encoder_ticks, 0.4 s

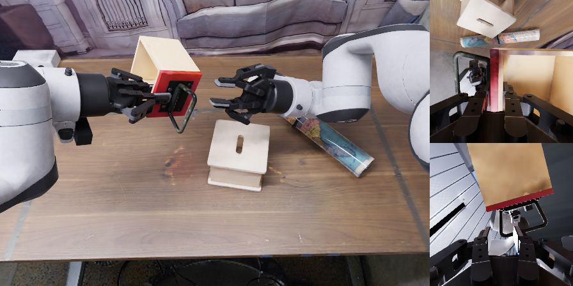R joints -15 35 13 -110 84 67 -76, 526 -21 332, -24 90 37, -41 26 -88, 33. L joints 1 -12 1 -142 -83 123 -102, 518 103 341, 39 -82 -42, 90 43 1, 15. Camera 88 8 792, 57 -2 -82, -3 -100 0
1873,2442,2192,800,3006,2806,1185,33,2061,1907,2056,433,1101,3450,882,15

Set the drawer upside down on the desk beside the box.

1892,2400,2224,771,3033,2845,1189,33,2061,1907,2056,433,1101,3450,882,0
